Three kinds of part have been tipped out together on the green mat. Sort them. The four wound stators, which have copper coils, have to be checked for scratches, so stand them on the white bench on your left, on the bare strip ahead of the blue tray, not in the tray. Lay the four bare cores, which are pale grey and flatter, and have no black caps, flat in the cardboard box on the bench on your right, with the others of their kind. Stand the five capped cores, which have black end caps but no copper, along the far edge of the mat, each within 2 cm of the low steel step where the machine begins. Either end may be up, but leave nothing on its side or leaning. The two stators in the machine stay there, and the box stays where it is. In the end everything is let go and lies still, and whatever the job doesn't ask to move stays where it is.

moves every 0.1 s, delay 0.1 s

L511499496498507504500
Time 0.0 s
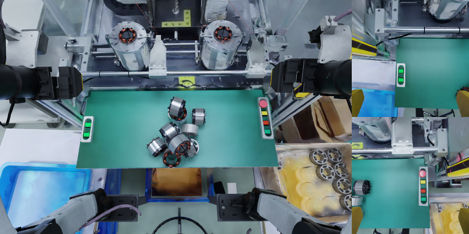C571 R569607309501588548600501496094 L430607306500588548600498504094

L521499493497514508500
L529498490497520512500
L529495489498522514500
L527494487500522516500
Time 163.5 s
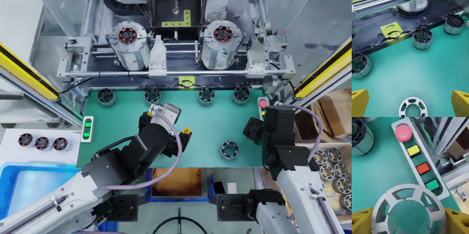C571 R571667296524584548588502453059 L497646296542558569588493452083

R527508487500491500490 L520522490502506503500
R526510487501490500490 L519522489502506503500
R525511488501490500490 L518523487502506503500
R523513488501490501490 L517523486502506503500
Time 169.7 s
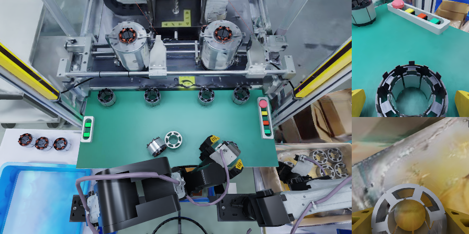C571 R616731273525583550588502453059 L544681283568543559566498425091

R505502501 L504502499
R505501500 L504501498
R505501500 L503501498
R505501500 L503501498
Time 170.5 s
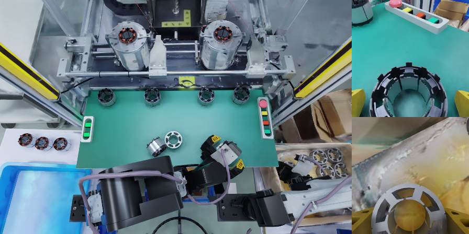C571 R618731273526582550588501453059 L545681283569543558565497424091

hold
hold
hold
R500501499499501501527 L500500500501500500460
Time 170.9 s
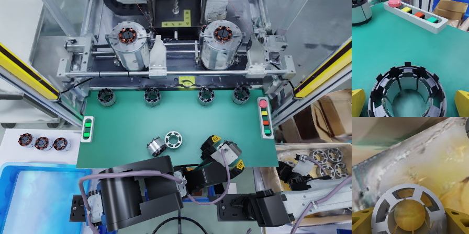C571 R618731273526582551588501453059 L545681283569544557565497424091

R500501499499501501527 L500500500501500500460
R500501499499501501523 L500500500500500500460
R498501499 L500500500500500500460
R498500499 L500500500500500500460
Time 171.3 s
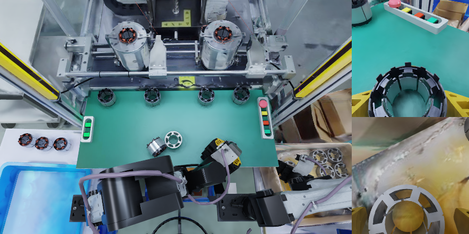C571 R618731273527582550588500453085 L545681283569543558565497424060

L500500500500500500460
R501487497501500498500 L502486500501500498490
R504473494501500496500 L503473501501500496490
R505460491501500495500 L503457501501499496490
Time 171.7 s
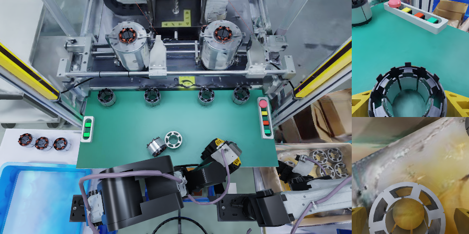C571 R618730272526583549587501451085 L545681283569544557565498424060

R506453491502499494500 L503442502502499494490
R512455496501497495500 L498438511503492491490
R517459502501496496500 L492441520503486489490
R526460509501495496500 L481458530503479491490
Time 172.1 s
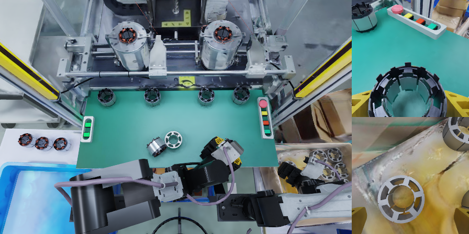C571 R618717268525584547587502451085 L543672284566547559566500425060

R534462513501496496500 L473470536502473492490
R538460518501496495500 L469477538502471492490
R536459520501496496500 L467479538502470492490
R523460521500496497500 L467478537503469492490
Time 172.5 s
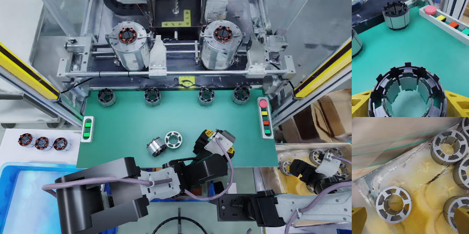C571 R626707271521586547588504453085 L533673293550549572582501442060

R515460521499497497500 L466479537504469492490
R504459521499498496500 L468476537506469490490
R498458521499499496500 L468477538506469491490
R491458520500499496500 L468481535506470492490
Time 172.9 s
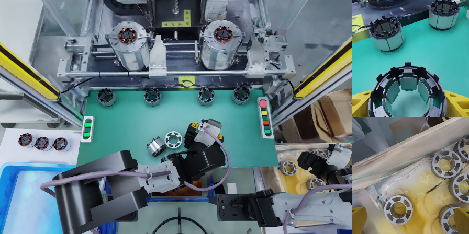C571 R627698276519587546590504456085 L524673301532549581593502463060

R487459519500500496500 L469483533506472492490
R488466515500500496500 L475486526506477493490
R482470513 L474488525506477494490
R476472512499500499500 L473489526506476495490
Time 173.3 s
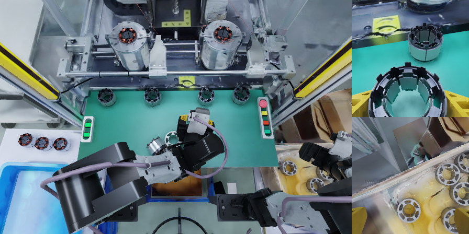C571 R622685281520587545590501457085 L514673310512548587599501486060

R477476510 L476488524506478495490
R477475510 L475488525507477495490
R473475509499501500500 L473488526507476495490
R477480508 L477488523508479495490
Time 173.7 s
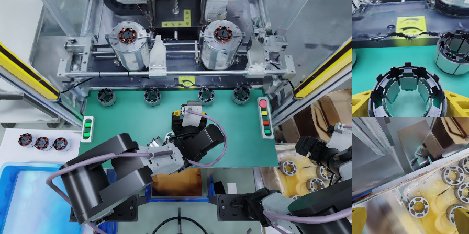C571 R615678284520587545591501459085 L508674316497549587600501502060

R478478509 L477490525509480495490
R476476509499501499500 L478494527508481497490
R481479508 L481494522507484498490
R484474509501501497500 L487497521507488498490
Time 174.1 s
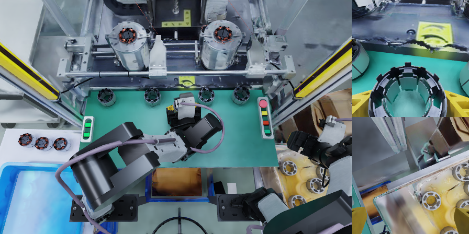C571 R605672286517589543592501460085 L502677323484548586598500518060

R481470511 L493500521508492498490
R477463514502500497500 L496499521507494499490
R479460515504500496500 L494497517505495501490
R480462513503501497500 L496493515505496501490
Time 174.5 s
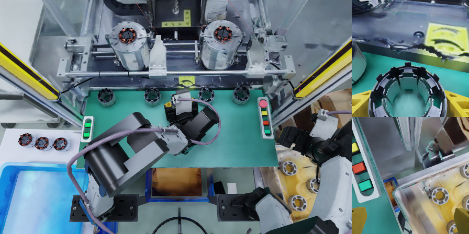C571 R595663288516590541593501463085 L500681329480547586597498524060

R480465512503501497500 L498493515505497500490
R489473510503502497500 L498492511504497500490
R490475509503502497500 L497494508503497501490
R489476507503502497500 L497495507503497501490
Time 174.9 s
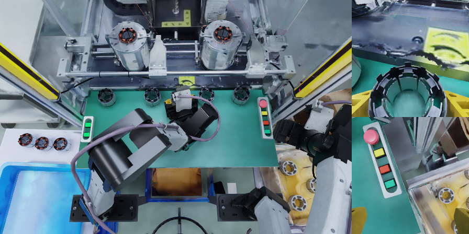C571 R589657290515590541593501464085 L500681332479545587597497525060

R489475508503501497500 L497496507503497501490
R494478508504501497500 L496496506503497501490
R495481507504501497500 L496496505503498500490
R495483505503501498500 L496497504503498500490
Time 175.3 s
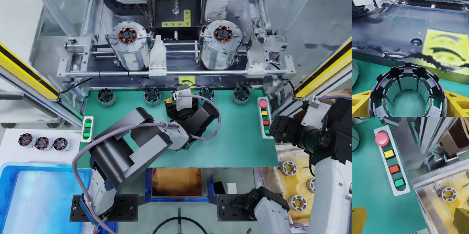C571 R585653292515590542593501464085 L500681333479545587597497525060

R494482506503501498500 L495498503502498501490
R495482507504501498500 L495498502502497501490
R495483506504500498500 L495499501502497501490
R495483505503500498500 L495499501502497501490
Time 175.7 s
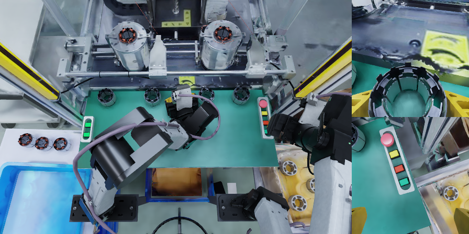C571 R582651292515590541593501464085 L501681333480544587597496525060

R496482506503500497500 L495500501502497501490
R498484506504500497500 L495500501502497501490
R500488505504501497500 L495499501501497501490
R500489504503500498500 L495499501501497501490
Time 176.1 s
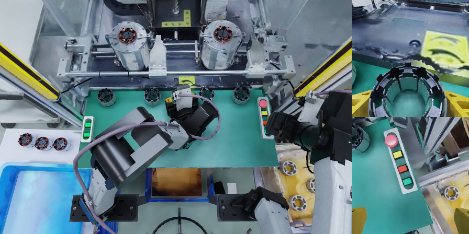C571 R581649293515590541593501464085 L501681333479544587597496525060

R500490504503500498500 L495499501501497501490
R500490504503500498500 L495499501
R500490504503500498500 L495499501
R501491503503500498500 L495499501
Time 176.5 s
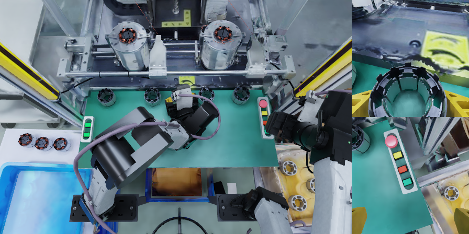C571 R581648293516589542593501464085 L501681333479544587597496525060

R501494502 L495499501
R500497501 L495499501
L496499500
L496499500
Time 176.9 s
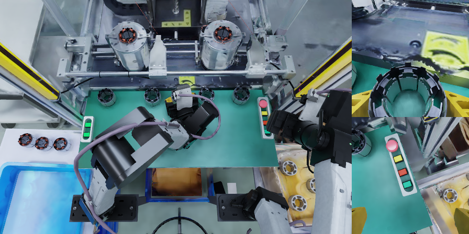C571 R581647293517588544593500464085 L501681334478544587597496526060

L496500500
L497499500
L498499500
hold
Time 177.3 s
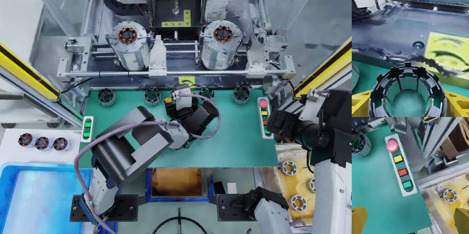C571 R581647294517588544593500464085 L500681334477543587596497527060

hold
hold
hold
L501499499501501500520
L501500499501501500520
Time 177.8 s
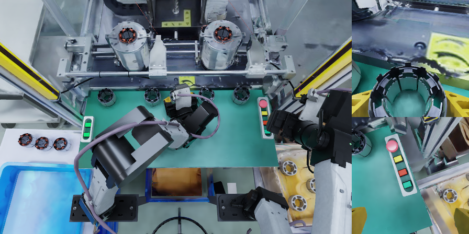C571 R581647294517588544593500464085 L499681334476543587596497528061

L501500499500501500518
L501503497
L502504497498502500500
L502504497
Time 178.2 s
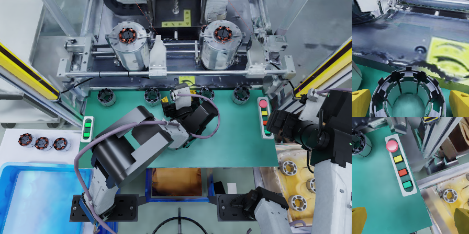C571 R581647294517588544593500464085 L499680334475541588596496529079

L502503498
L508494490500502498500
L513484483502502496500
L513474477502501495500
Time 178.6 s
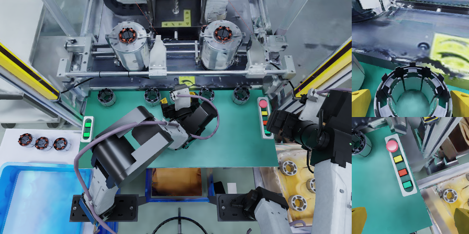C571 R581647294517588544593500464085 L498682333475543587596499528079

L514462475503501493500
R489503500496502502500 L504452484502499491500
R478505500493505504500 L495448491501499491500
R481506499493507504500 L496458497501499492500
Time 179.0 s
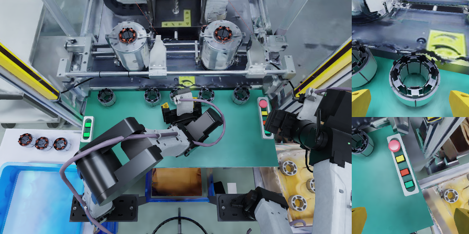C571 R578646294516589543594500465085 L500673325477546586597500526079

R486508498493510504500 L493462499499500493500
R486508498493511504500 L487465500495500495500
R483509498492511504500 L483457502494500494500
R489507498493509503500 L492461505497501492500
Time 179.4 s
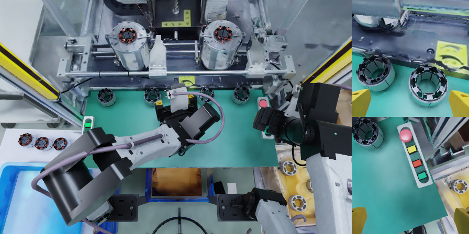C571 R571648294513592536592502461085 L494663323476551583596502527079

R489507498494510503500 L495459506498501491500
R486507498493510503500 L491459504495502494500
R481508498492510504500 L485454504494502494500
R488507498494509503500 L493458506498502492500
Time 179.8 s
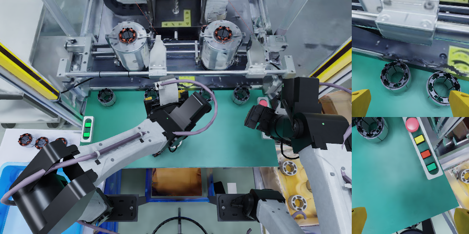C571 R563649294511595528589503455085 L486653322476559577596503528079

R485507498494510503500 L491460504499503492500
R480507498492510504500 L485463499496503493500
R481508498492509503500 L485466500496503494500
R478508498492511504500 L485465499498503492500
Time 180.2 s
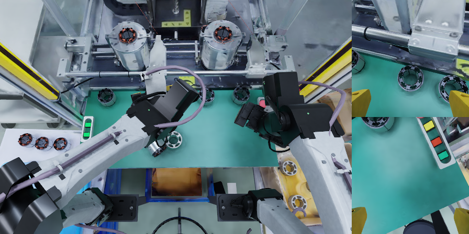C571 R557651294509597522586503450085 L479645321477565573596501528079

R474508498491512505500 L481470495497503493500
R469509498490513506500 L474475490496503493500
R466510498490514506500 L472478488497503493500
R464510497490515507500 L471486486496504494500
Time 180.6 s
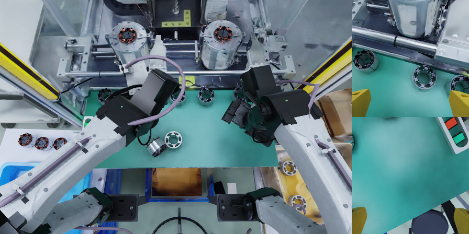C571 R548652294507599515583503444085 L471639319480569570596498529079

R463510496489515508500 L469496482494504496500
R464510495489515508500 L469503481493504497500
R463509495489514508500 L470504481493504497500
R463509495489514508500 L470504482494503497500
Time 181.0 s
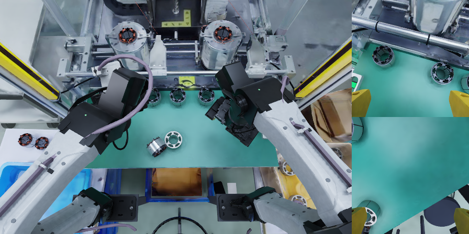C571 R536653294501600506576503435085 L458637313482573566595497530079

R463509495489514507500 L470505482494503497500
R463509494488514507500 L470506482494503497500
R463510494488513507500 L471506482494504497500
R463510494488513508500 L472506482494504497500
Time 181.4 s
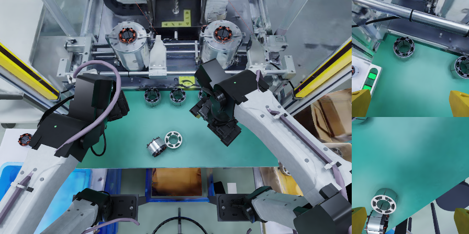C571 R523655294494600499568503427085 L445639307481578560594497534079

R462510493489513508500 L473507481494504497500
R461509495489513508500 L474507481494504497500
R461509495489512508500 L474508482494505497500
R465511496490512507500 L477507484495505497500
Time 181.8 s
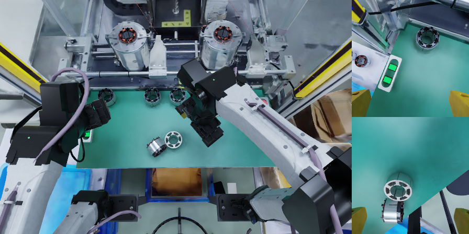C571 R511656294486599493560503420085 L432642300480583553593498538079

R470511495491510506500 L482506486496505497500
R476510494491509504500 L487505488497506497500
R484509495493506503500 L495502494499506497500
R490512496494504501500 L497501495500506498500
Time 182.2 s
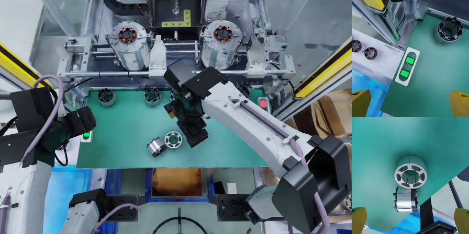C571 R501658293478597489552502414085 L423645295481586547592499539079

R494514496495503500500 L497501496500504498500
R496517495495502500500 L495501495500503498500
R498517494495501499500 L496501496500503498500
R500519491494501498500 L497501496500503498500
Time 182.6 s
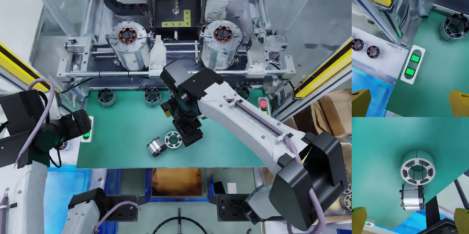C571 R498659295475596491550504413085 L420645293482587546592499538079

R502521489493500498500 L498501496500503498500
R502523489493501498500 L498501496500502498500
R503523488493501497500 L498501497500502498500
R504520488493500497500 L501500499500503498500
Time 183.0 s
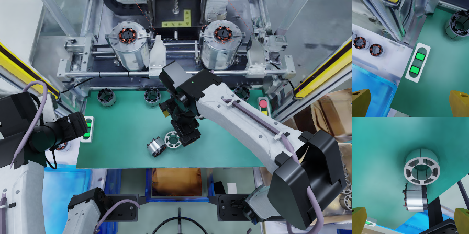C571 R497660295474596491549505413085 L418646292482587545592499539079

R505518488493500497500 L503500500500503498500
R506517490493500497500 L504500501501503498500
R506517490493500497500 L503499502
R506516490494500497500 L503499502
